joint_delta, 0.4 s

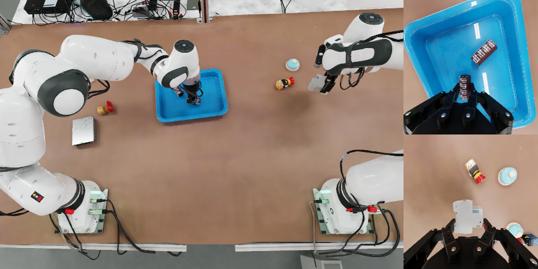R joints 5 2 -5 -143 0 145 -68, 467 -516 106, 0 0 -100, 94 -34 0, 77. L joints -33 37 -14 -104 11 140 -132, 452 66 28, -2 -1 -100, 98 -17 -2, 32. Camera -144 -28 1029, 38 5 -92, 0 -100 -6

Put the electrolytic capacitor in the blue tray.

R500500500500500500500460 L491512510511513505487468
